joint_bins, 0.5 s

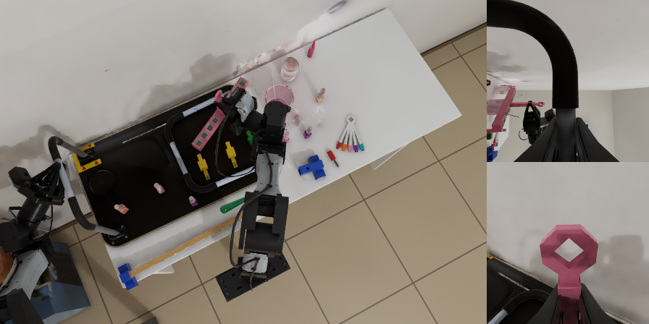R joints -34 102 57 31 -63 -13, 445 -372 212, 87 49 -11, 49 -87 1, 14. L joints -6 108 53 73 50 -111, 450 74 257, 54 -82 19, 0 23 97, 15. Camera 15 -224 1249, 23 -12 -97, -45 -89 0

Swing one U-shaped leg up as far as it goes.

128 128 128 128 128 128 0 128 129 128 129 128 127 0
